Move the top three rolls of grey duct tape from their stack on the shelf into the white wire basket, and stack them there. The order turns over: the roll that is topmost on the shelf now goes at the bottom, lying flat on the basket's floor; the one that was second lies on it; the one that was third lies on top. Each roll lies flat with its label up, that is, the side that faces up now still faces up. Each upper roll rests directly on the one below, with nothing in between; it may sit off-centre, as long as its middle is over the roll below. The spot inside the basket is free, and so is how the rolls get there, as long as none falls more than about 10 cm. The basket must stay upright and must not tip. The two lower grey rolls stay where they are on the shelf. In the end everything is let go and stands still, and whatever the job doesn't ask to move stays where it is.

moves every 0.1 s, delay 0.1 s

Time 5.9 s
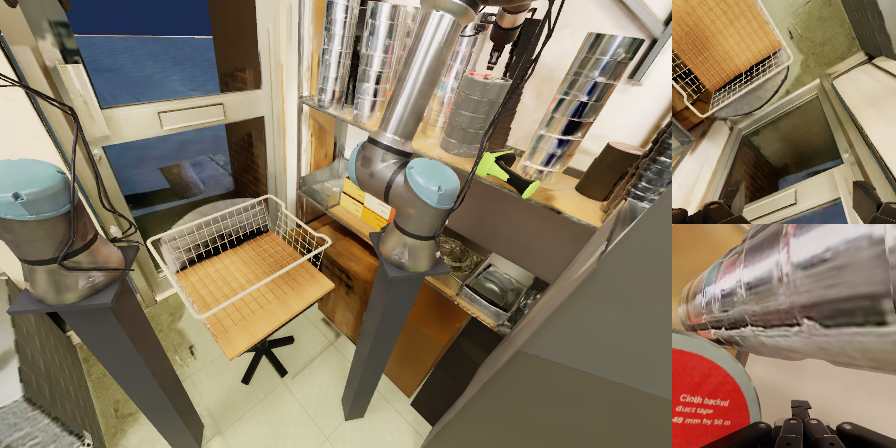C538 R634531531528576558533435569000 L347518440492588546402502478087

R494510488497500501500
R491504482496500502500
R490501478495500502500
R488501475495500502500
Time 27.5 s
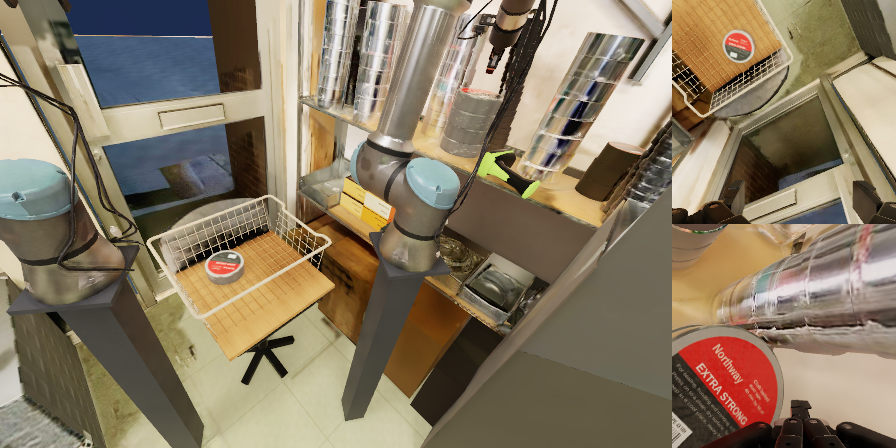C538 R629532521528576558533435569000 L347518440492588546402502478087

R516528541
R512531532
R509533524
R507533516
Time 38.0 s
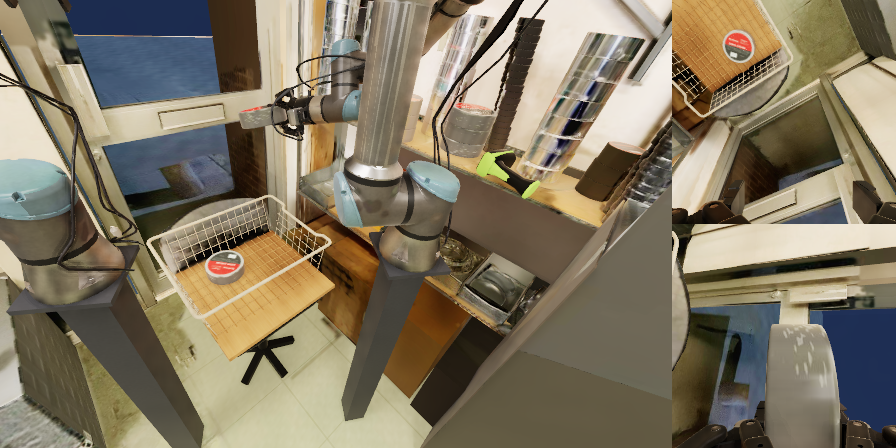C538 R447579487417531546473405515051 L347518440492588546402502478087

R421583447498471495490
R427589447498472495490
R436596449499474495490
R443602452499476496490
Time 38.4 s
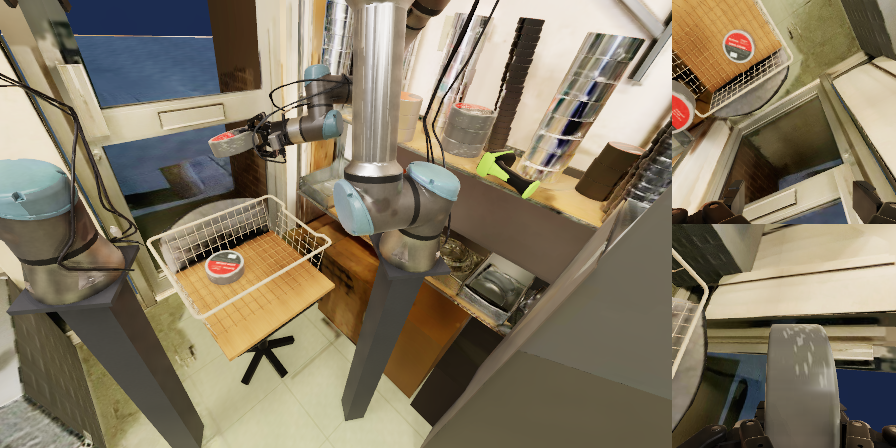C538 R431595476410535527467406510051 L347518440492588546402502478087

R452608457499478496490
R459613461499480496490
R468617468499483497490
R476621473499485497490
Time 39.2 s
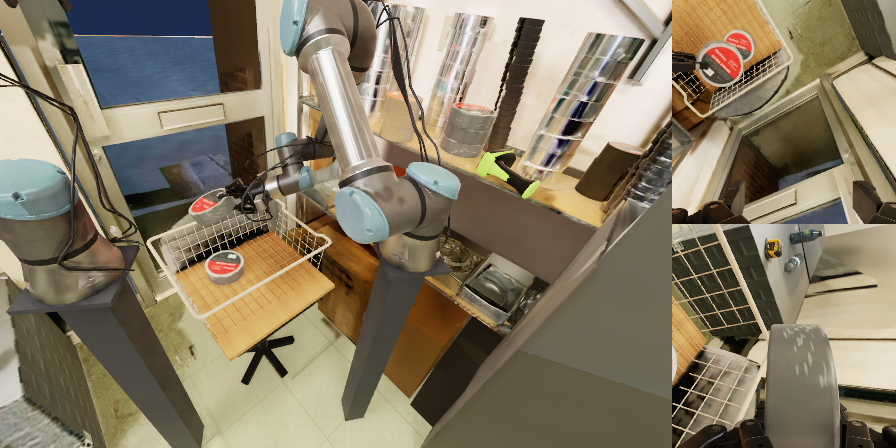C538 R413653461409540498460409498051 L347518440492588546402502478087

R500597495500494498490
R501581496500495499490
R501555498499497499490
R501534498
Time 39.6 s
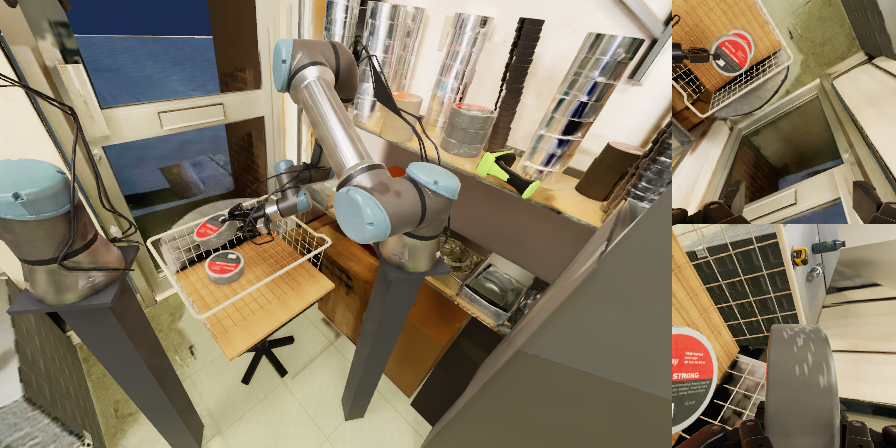C538 R413673460409542493459409496051 L347518440492588546402502478087

R501519499
R501510499
R501505499
R501503499
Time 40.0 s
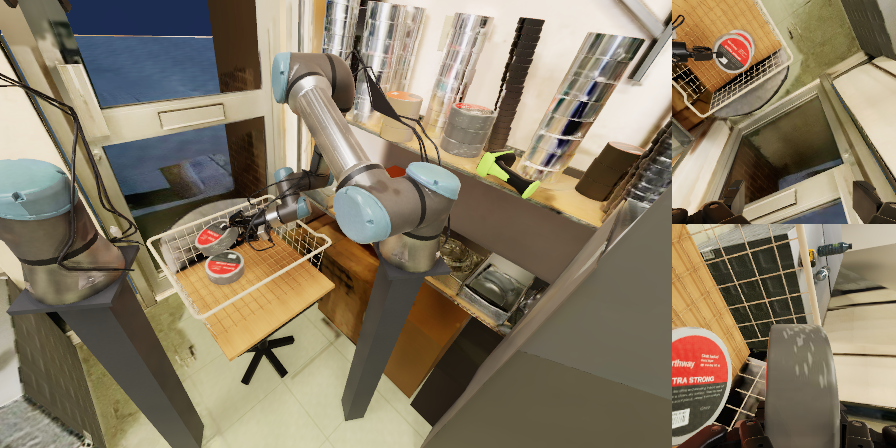C538 R412680460410542492458409496051 L347518440492588546402502478087

R501502499
hold
hold
hold
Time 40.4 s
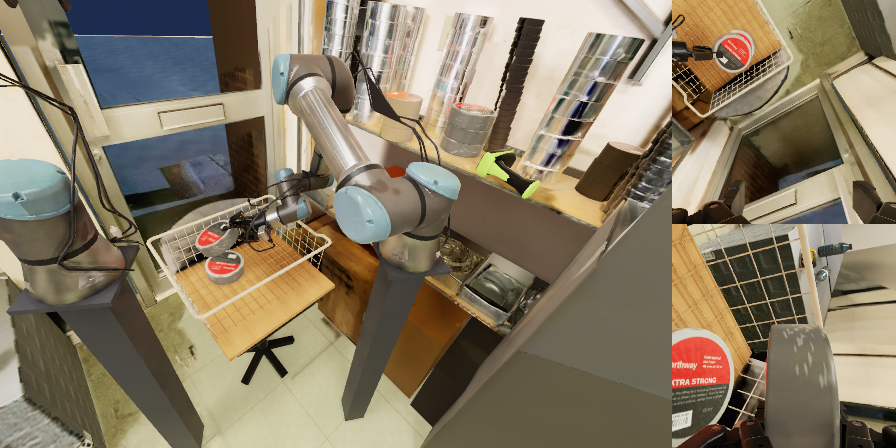C538 R413680460410542492458409497051 L347518440492588546402502478087

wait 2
R501511500
R501523501
R501536502
R501545503
R501546502
R501545502
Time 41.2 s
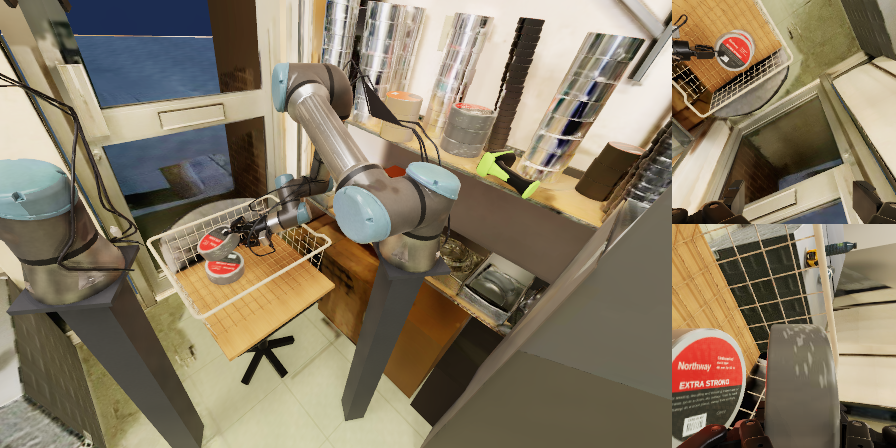C538 R413688460410542492458409497051 L347518440492588546402502478087

R501540501
R500536501
R500526501501500500536
R500518501501500500536
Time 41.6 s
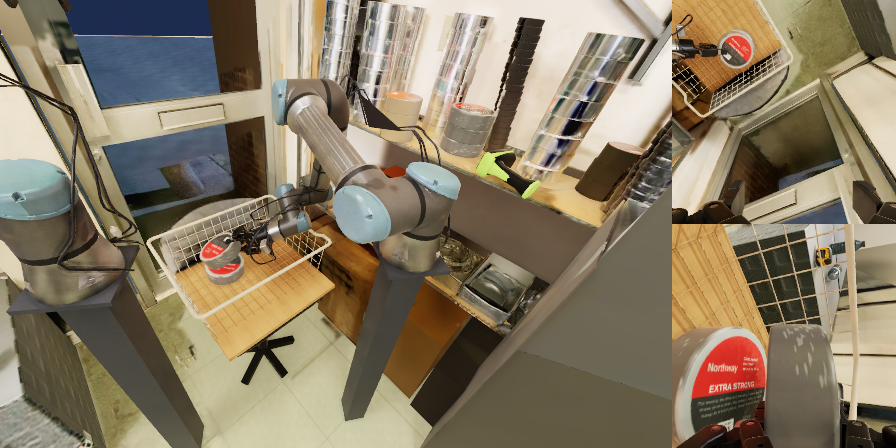C538 R413697460410542492458409497051 L347518440492588546402502478087

R500511501501500500536
R500506501501500500536
R500503501501500500533
R500502501500500500517
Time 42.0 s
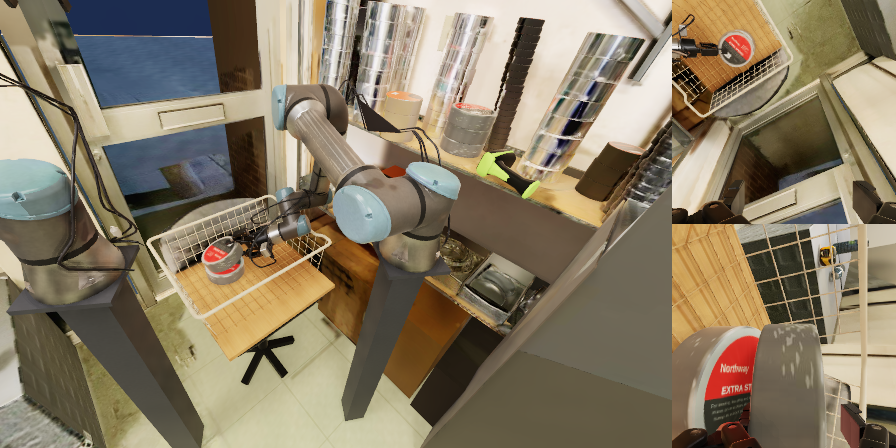C538 R413701460410542492458409496078 L347518440492588546402502478087

hold
hold
hold
hold
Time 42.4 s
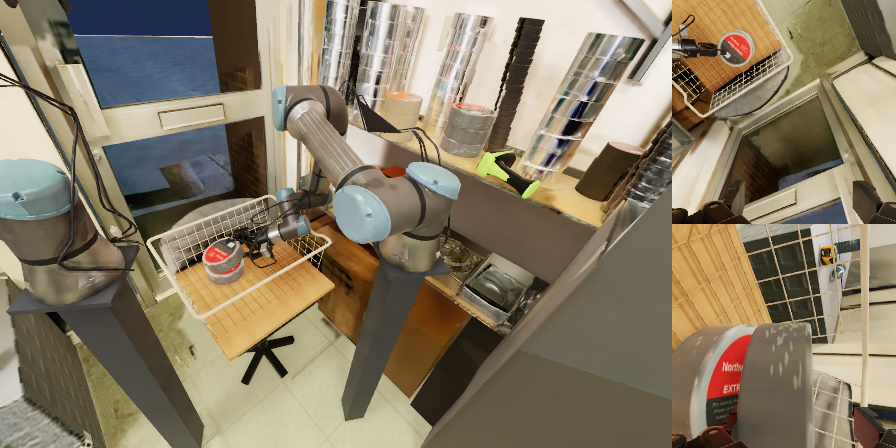C538 R413701461410542492458409496087 L347518440492588546402502478087

hold
R501503499500500497500
R503508498500500494500
R508510499501500492500
R513512499501500490500
R520510500501500491500
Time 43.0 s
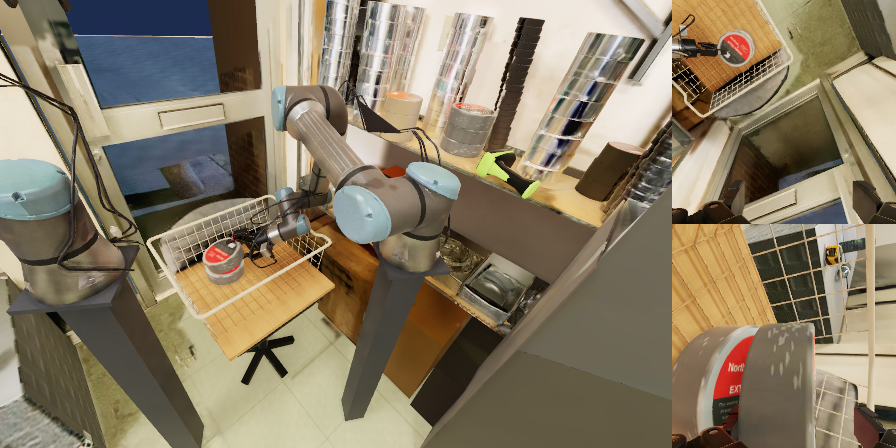C538 R414702460411545492455411496087 L347518440492588546402502478087

R526507501501500492500
R529504502501500493500
R530502502500500494500
R524486502500501495500
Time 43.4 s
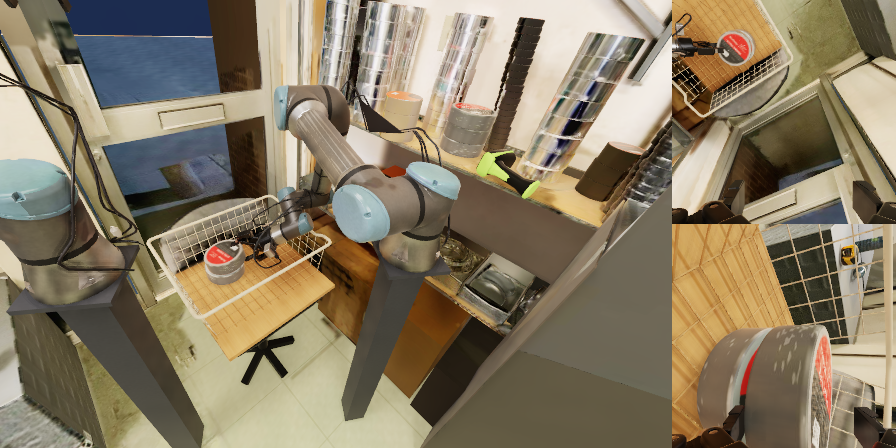C538 R420705460415552492449414496087 L347518440492588546402502478087

R517471502500501497500
R512445502501502497500
R509424502501503498500
R509405502501504498500
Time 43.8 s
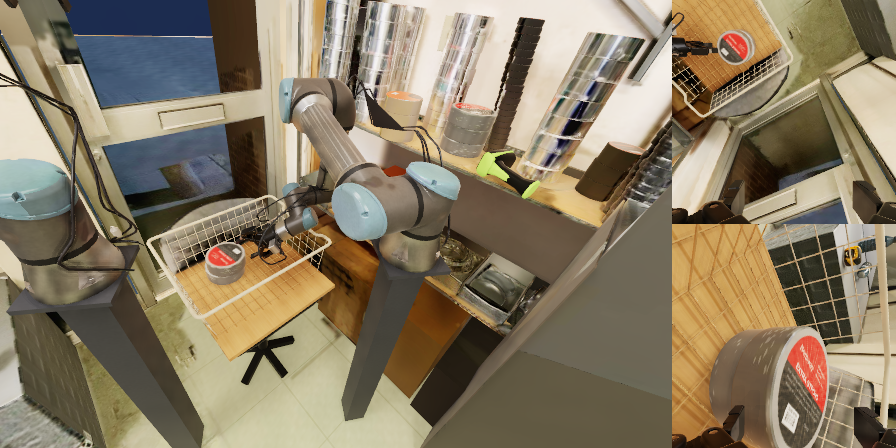C538 R424699461416554493446416496087 L347518440492588546402502478087

R510393503501505498500
R516387506500506498500
R521385509500508497500
R529386515500511497495
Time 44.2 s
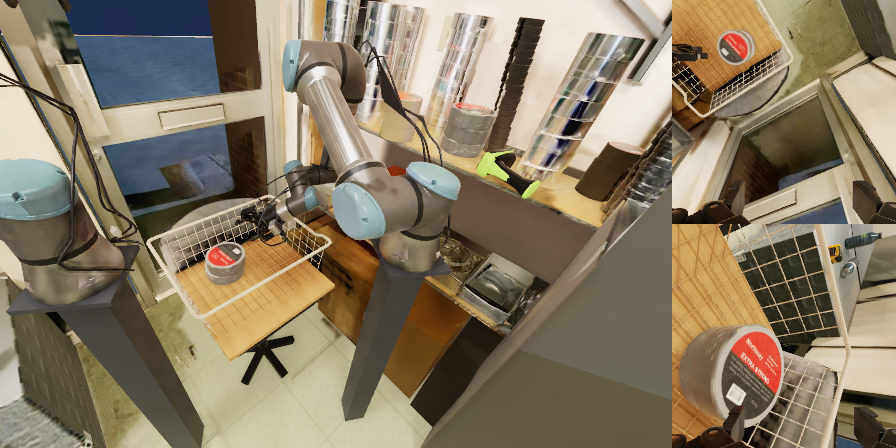C538 R427671462417556497444417498087 L347518440492588546402502478087

R536388520500513497495
R546393526500516497491
R554398530500518496491
R563404534500521496489
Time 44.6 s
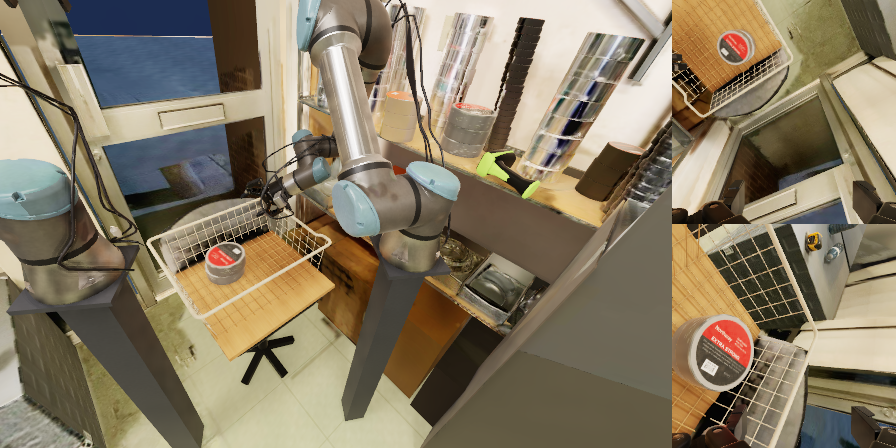C538 R435648467419558504442418504083 L347518440492588546402502478087

R570409536499523496490
R575413535499525496487
R579416534499526496488
R582417531499526495486
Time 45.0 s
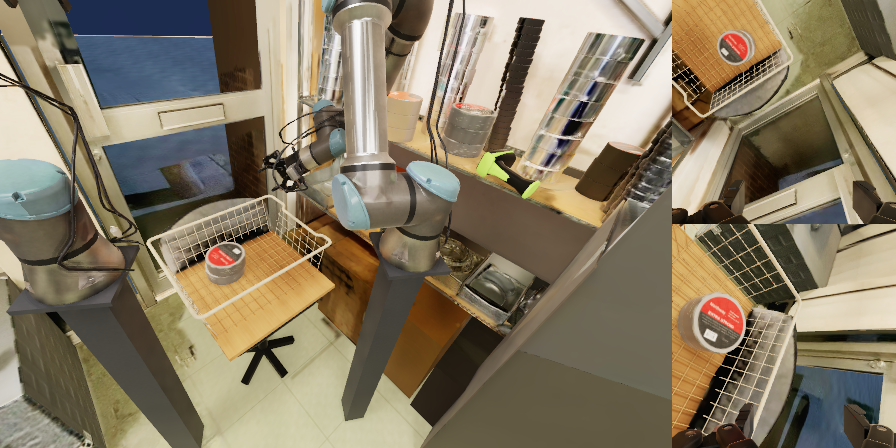C538 R453623477423561521441421517072 L347518440492588546402502478087

R584418528498527495488
R585418524498527495487
R586418521498528496489
R587417517498528496487
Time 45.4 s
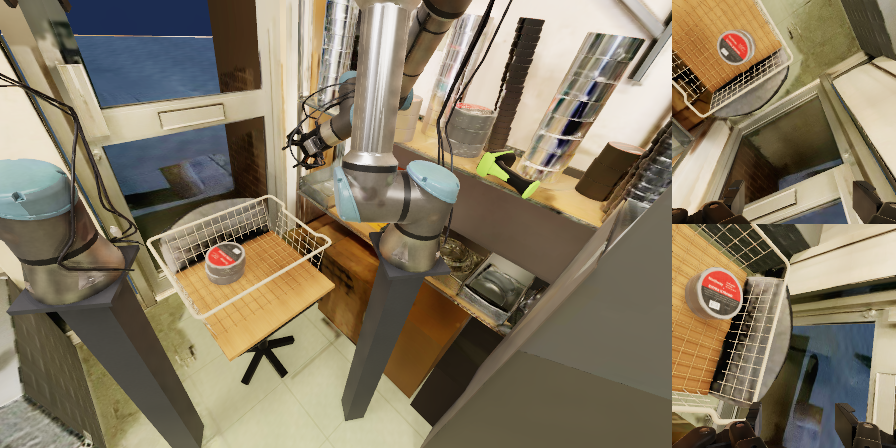C538 R470605484431564534443423529061 L347518440492588546402502478087

R587417514498528496488
R588418511497529496486
R589419509497530497488
R591420509497531497486
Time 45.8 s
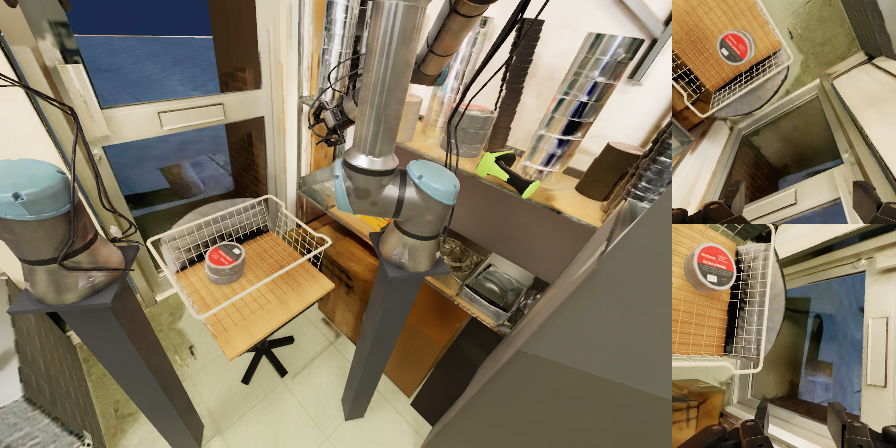C538 R494583489445567549450426545049 L347518440492588546402502478087

R593421508497533497487
R595424507497534497485
R597426505496535497487
R600430504496537498485
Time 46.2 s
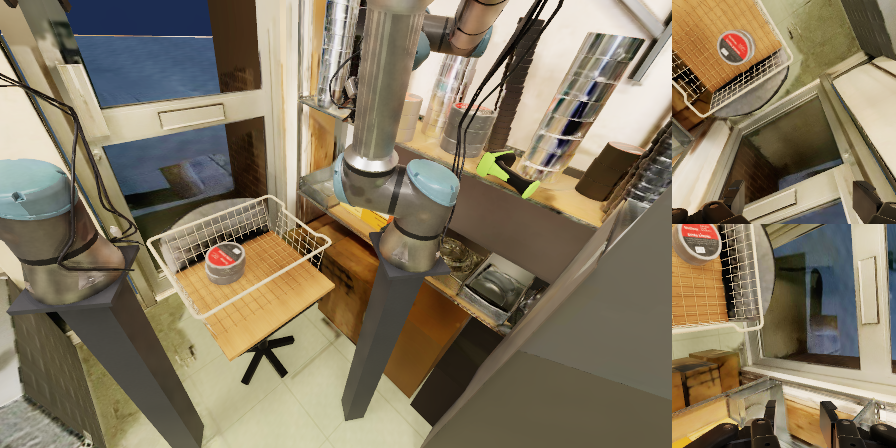C538 R513567491459569559461428557038 L347518440492588546402502478087

R602433503496538498487
R606439502497540499486
R609444502497541499488
R612452500497542499486
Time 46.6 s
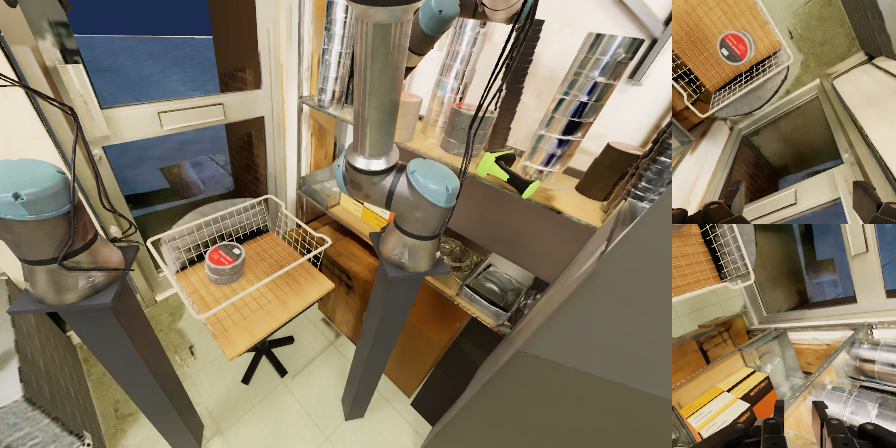C538 R541549493483572567483431570024 L347518440492588546402502478087

R615459499497543499488
R617466497497544500487
R619470496498544500489
R619477500499542500489
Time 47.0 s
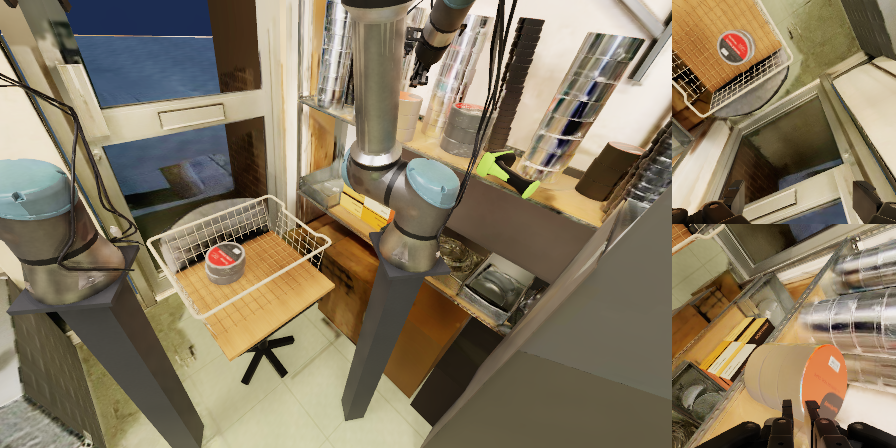C538 R565540493504574567505433574013 L347518440492588546402502478087

R620482504499540500490
R616490515500535500493
R613497524501531499494
R604504535501525499500
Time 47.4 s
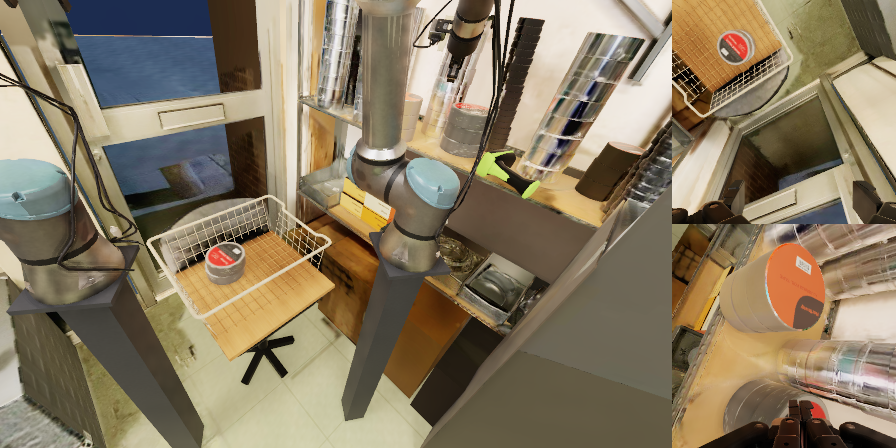C538 R593536495526575561530434569003 L347518440492588546402502478087

R595509542502520499500
R577511541502514499500
R562512538502510499500
R541509527501506499500
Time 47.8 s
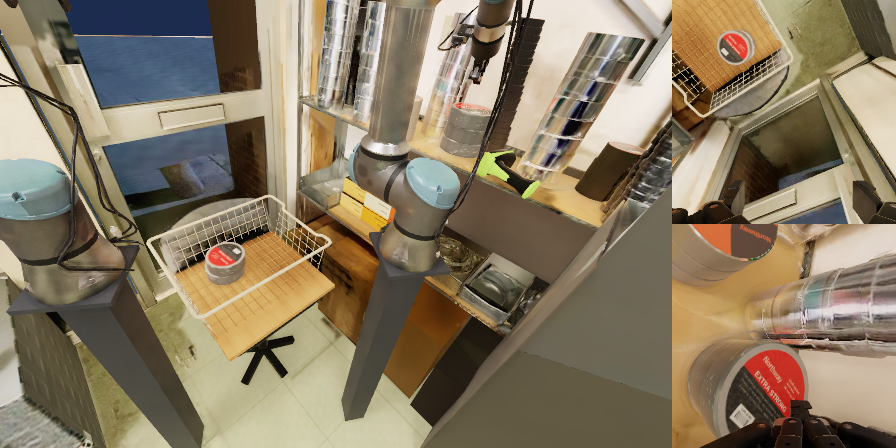C538 R616537504537574556541433562001 L347518440492588546402502478087

R525506518501504499499
R513503510
R506501505
R503500502
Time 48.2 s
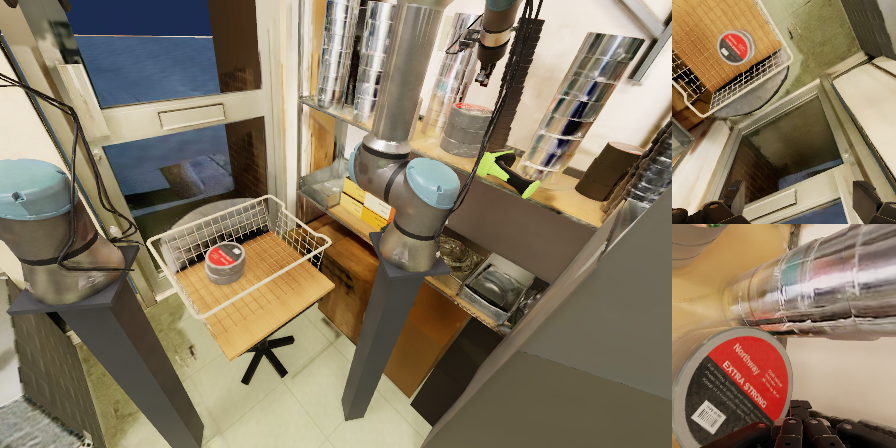C538 R623539509539573555543432559001 L347518440492588546402502478087

R502500501
hold
hold
hold
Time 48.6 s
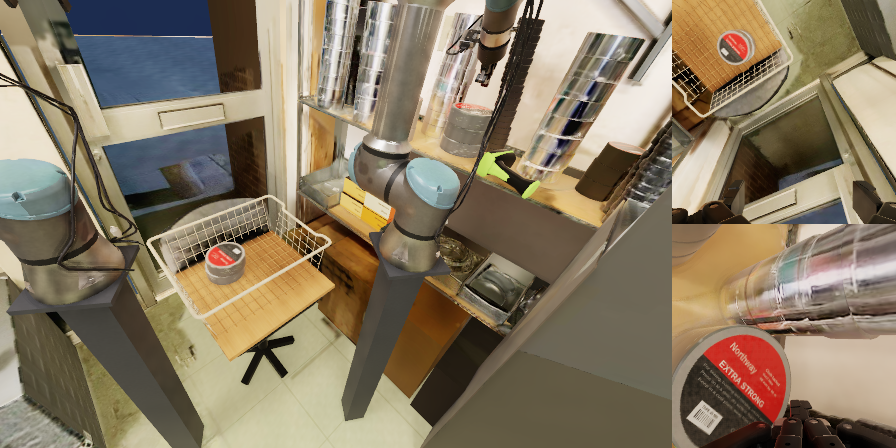C538 R624539510540573555543432559001 L347518440492588546402502478087

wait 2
R506506512
R514513523
R522520537
R528526546
R530528548499499500499
R530530548
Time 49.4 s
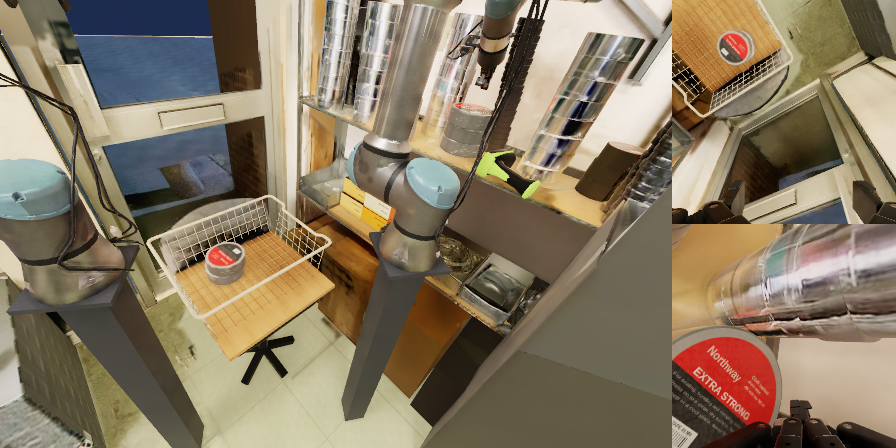C538 R629543517540573555543432559001 L347518440492588546402502478087

R525533540
R521536533
R515537523
R510538516
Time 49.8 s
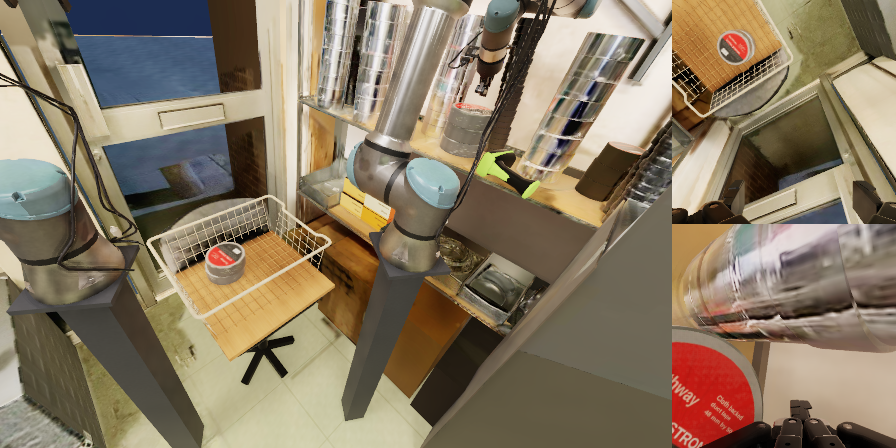C538 R635551527540573555543432560001 L347518440492588546402502478087

R503529505499500501499
R496521495497500502499
R490513486495500504499
R485507480493500505499
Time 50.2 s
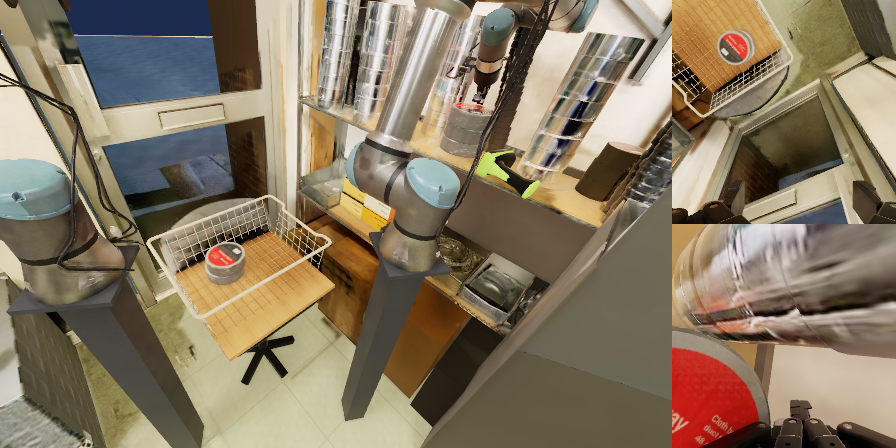C538 R636558529539574555543433560001 L347518440492588546402502478087

R482504475492500506499
R480502472491500506499
R479501471491500507499
R479501471491500507499
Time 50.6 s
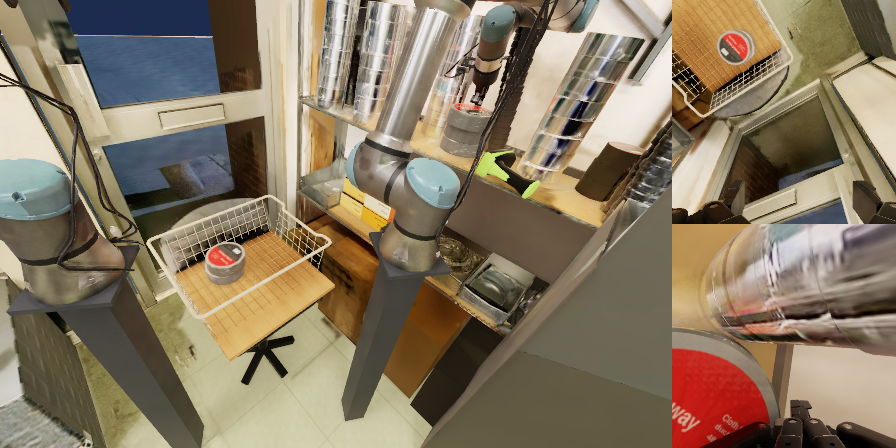C538 R632559524536579550546438564000 L347518440492588546402502478087

R485487476494500504499
R491473481498500501499
R485462473505502496521
R478455465511503491521
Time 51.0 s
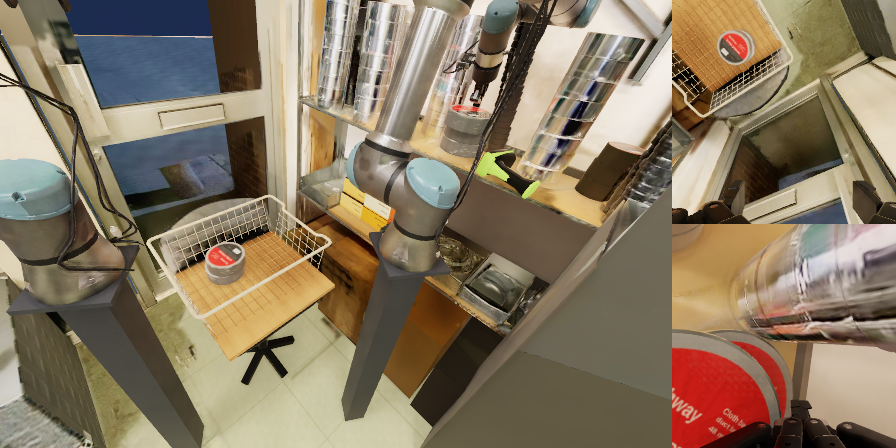C538 R629557518533582546548443567001 L347518440492588546402502478087

R465459451516505488540
R455466441519506485540
R450472436520507484540
R448477433520507484540
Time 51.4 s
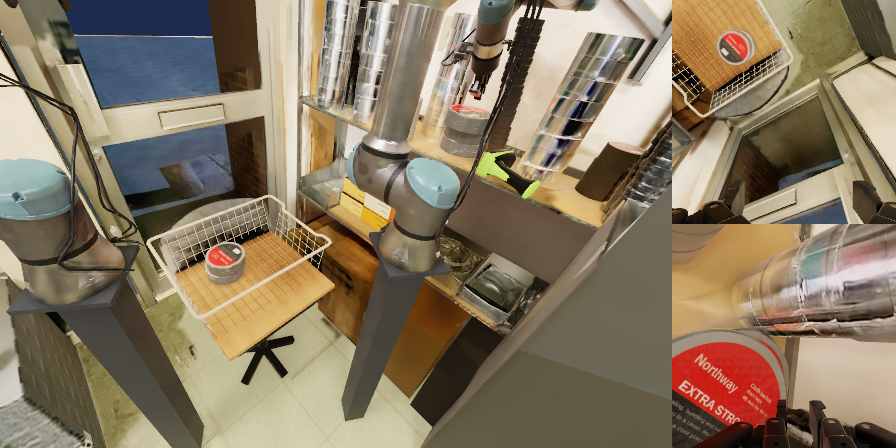C538 R622546508542573554544432559027 L347518440492588546402502478087

R454482441518506486540
R461486449515506488540
R473491465510504492539
R483495478506503495528
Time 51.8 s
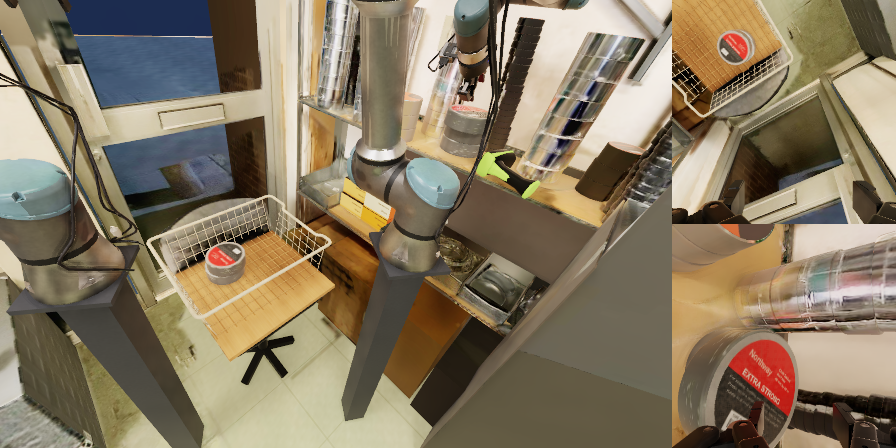C538 R610541493554558562537418544070 L347518440492588546402502478087

R491498488503501497517
R496499494502501499508
R498500497
hold
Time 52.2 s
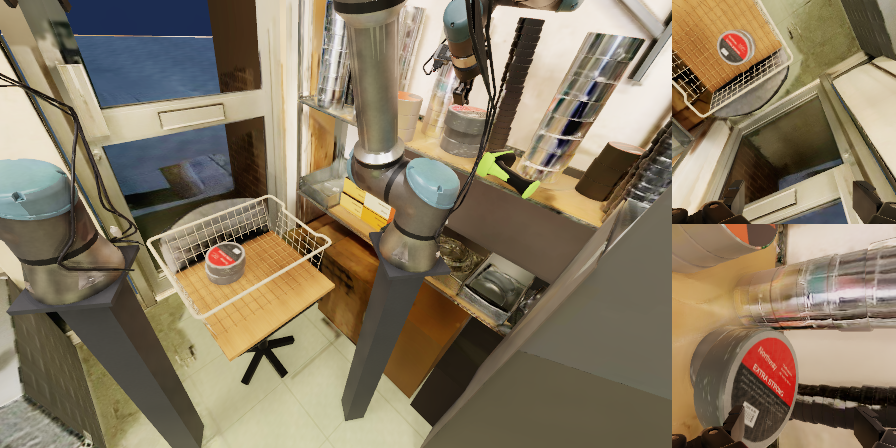C538 R608540490556555563536416541087 L347518440492588546402502478087

hold
hold
hold
hold
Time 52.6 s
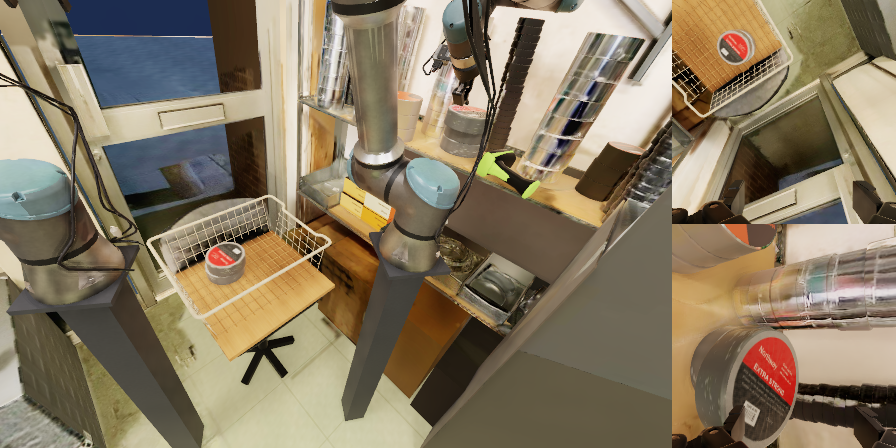C538 R607540489556554563536416540087 L347518440492588546402502478087

hold
R500512499503500497500
R499524497506500494500
R497536495509500491500
R496545494511500489500
R495549493512500488500
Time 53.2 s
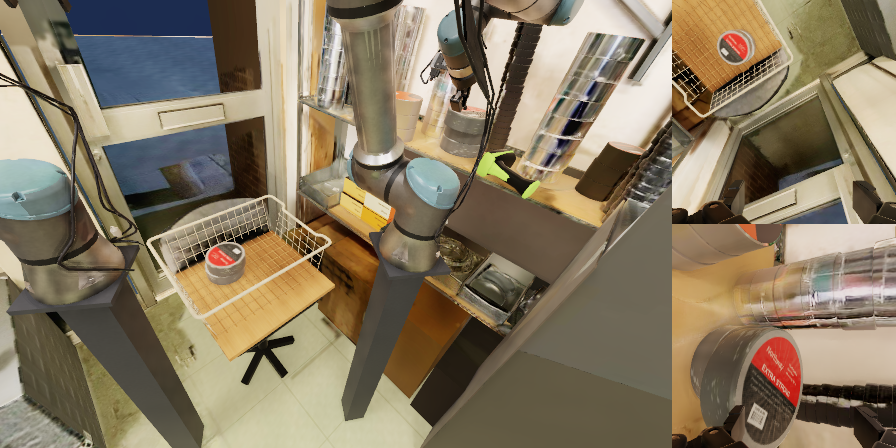C538 R607546489558548565532412536087 L347518440492588546402502478087

R495550493513500488500
R496546495513500488500
R498542497512500489500
R503529503512500489500
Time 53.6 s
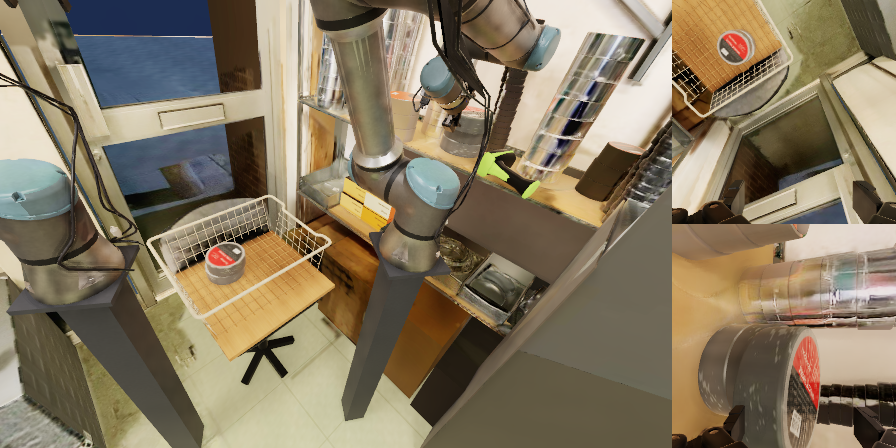C538 R606557488562537569524407527087 L347518440492588546402502478087

R508518509512500489500
R513508514512500489500
R516502518511500490500
R517499519511500490500
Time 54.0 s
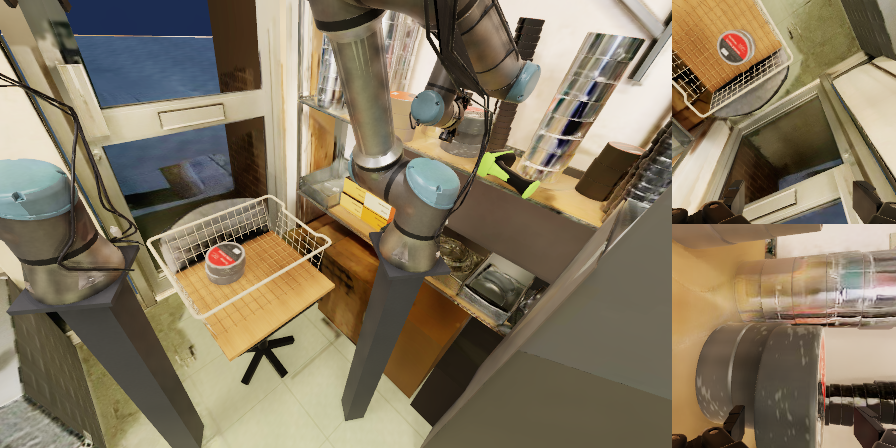C538 R608562490565522573514402516087 L347518440492588546402502478087

R517497518510500491500
R512495513507500493500
R506494507505500496500
R503494503502500498460
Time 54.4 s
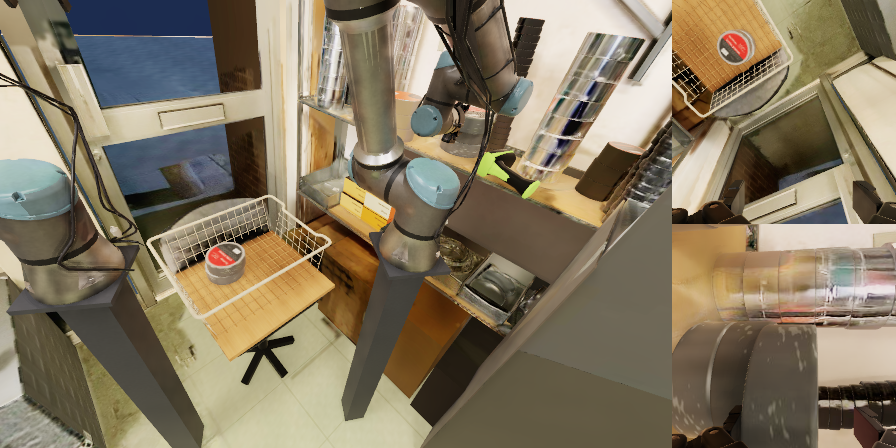C538 R612561494566512574508401509087 L347518440492588546402502478087

R501495501501500499460
R500496500500500499460
R500495500
R500495501500500500460
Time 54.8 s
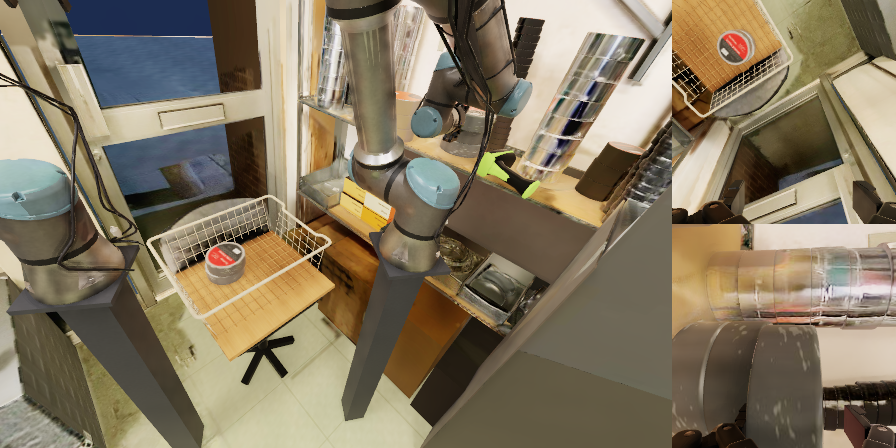C538 R612561494566511574507401508060 L347518440492588546402502478087

R500495501500500500460
R501494501501500500460
R501494501501500500460
R501489500501500499460
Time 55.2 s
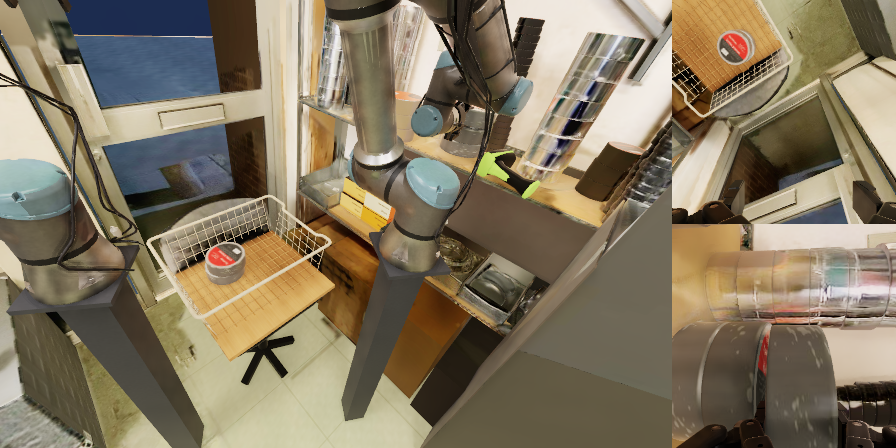C538 R612560494566511574507401508051 L347518440492588546402502478087

R501484500
R501473500
R500463501
R500458501
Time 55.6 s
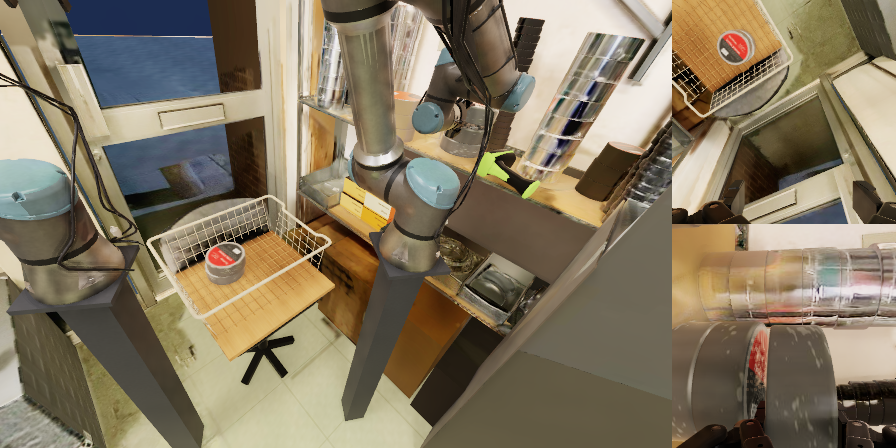C538 R612557494566511574507401508051 L347518440492588546402502478087

R500455501
R500465500
R500475500
R500485500
